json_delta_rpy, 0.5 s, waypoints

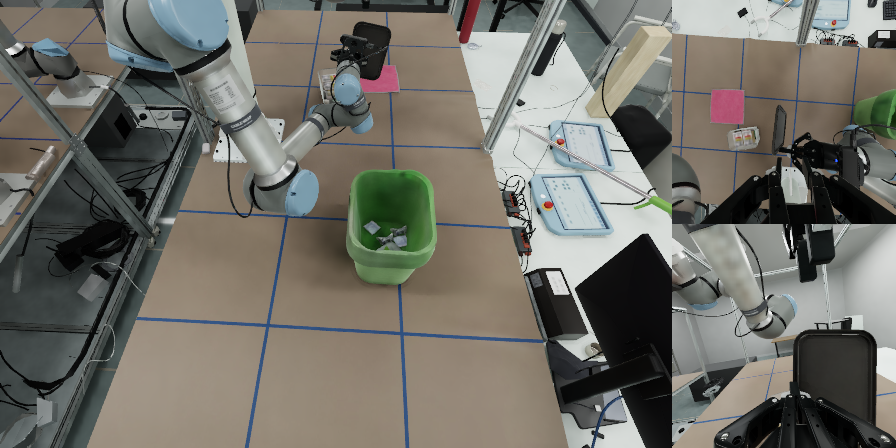R 405 66 368, 0 99 -15, 98 -2 -18, 2. L 451 53 531, 0 0 -100, 7 -100 0, 35. Camera 425 -1125 1021, -4 57 -82, 100 5 -1

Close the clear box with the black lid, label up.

{"right": {"position": {"x": -18.2, "y": -29.9, "z": 34.9}, "rotation": {"roll": 8.5, "pitch": -10.2, "yaw": 4.4}, "grip": 0.00}}
